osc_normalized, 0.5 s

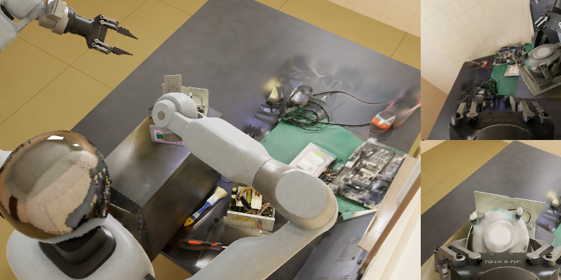R 453 197 403, 47 45 -76, 70 -72 0, 102. L 475 385 517, 60 -59 -54, -79 -35 -51, 45. Camera -145 -450 1473, 44 39 -81, 66 -75 0

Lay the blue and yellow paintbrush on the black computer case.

[0.003, -0.002, 0.236, 0.069, -0.064, 0.007, -1.00, 0.000, 0.000, 0.000, 0.000, 0.000, 0.000, 0.10]
